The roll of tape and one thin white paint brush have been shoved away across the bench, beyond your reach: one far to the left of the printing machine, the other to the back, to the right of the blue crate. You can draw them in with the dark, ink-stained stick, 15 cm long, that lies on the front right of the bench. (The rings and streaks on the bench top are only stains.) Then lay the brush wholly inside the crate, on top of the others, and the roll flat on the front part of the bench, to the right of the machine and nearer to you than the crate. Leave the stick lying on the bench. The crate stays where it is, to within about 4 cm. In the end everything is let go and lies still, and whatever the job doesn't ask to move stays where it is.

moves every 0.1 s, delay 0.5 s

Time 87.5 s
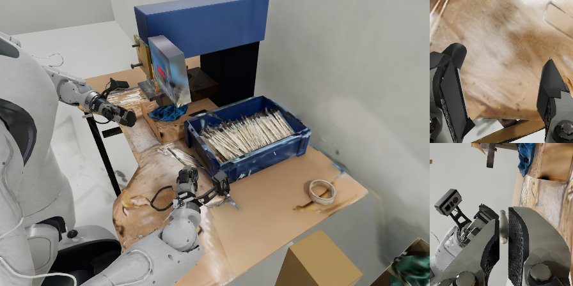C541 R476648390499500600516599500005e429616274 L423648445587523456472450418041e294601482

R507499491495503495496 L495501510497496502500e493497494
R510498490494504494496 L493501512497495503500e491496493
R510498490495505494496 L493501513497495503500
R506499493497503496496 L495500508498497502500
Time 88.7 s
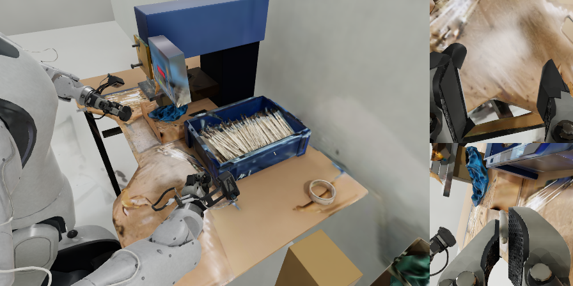C541 R487646380518514597536591480005e430601266 L416650458590528468492438422041e287593479

R510498490495504493496 L493501513498495502500
R506499493496503496496 L495501509499497502500
R506499495495502496496 L496500509500497501500
R510499493495504495496 L495500512499496502500
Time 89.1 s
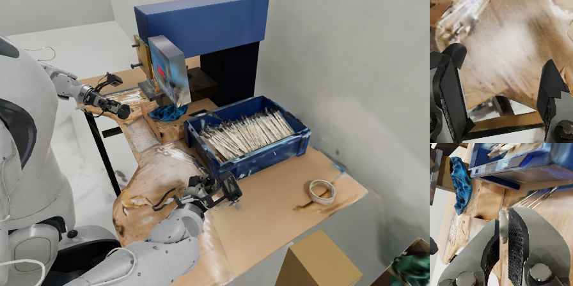C541 R492645377526519595541587471005e430595265 L414650463591530472497436423041e285592477

R512497492495505494496 L493501514499496502500
R511498492494504494496 L493501514500496502500
R506499495496502496496 L495501509500497501500
R507499496496502496496 L495501509500497501500
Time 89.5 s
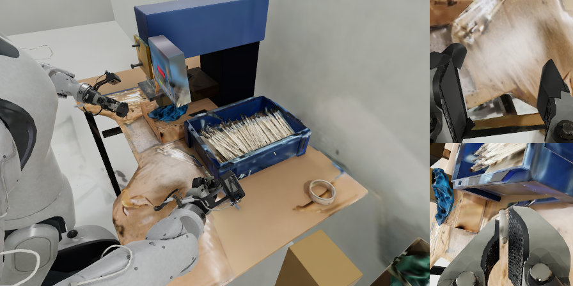C541 R495644374533522592545582464005e431589264 L412651467592532476503435424041e283591475

R511500495495504495496 L494501512500497502500
R513498495494505494496 L494501514500496502500
R513496495494504494496 L494500515501496502500e495501491
R509496497497502496496 L495501510
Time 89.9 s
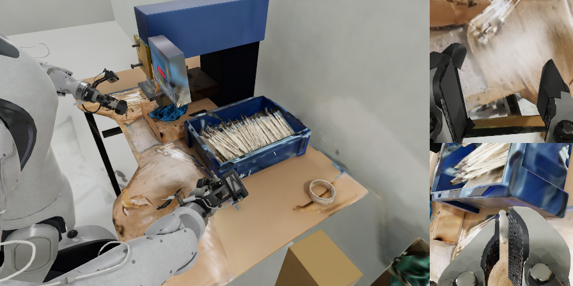C541 R499643371540525588549576457005e432586264 L410651471592534480508434425041e281590473

R510497498497503496496 L496500510501497501500
R514498497495504495496 L495500512501497501500
R515496499495504494496 L494500514501497501500
R515496499495504495496 L493500514501497501500
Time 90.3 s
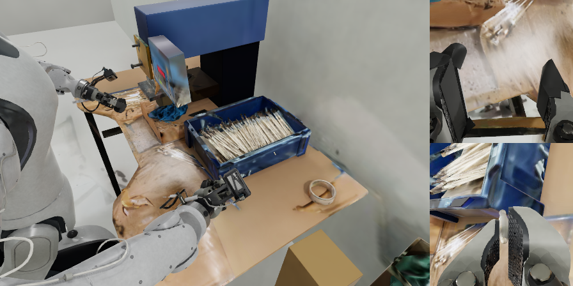C541 R504644369546528584550569449005e432585264 L408651476592536484512434426041e280590471

R510497500496503496496 L495500510501497501500
R511497501496503496496 L495500509501497501500
R513498501496504496496 L495500511502497501500
R515497502496504496496 L494500512502497502500
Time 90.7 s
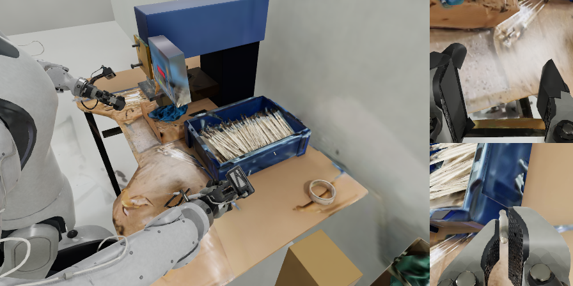C541 R509643367553531579552561441005e432586264 L406651481592537488516436425041e278590468

R516498502496504496496 L494500513502497502500
R516497502496504496496 L494500513502497501500
R515498503496503497496 L494500513503497501500
R514499505496503497496 L494500513503498501500
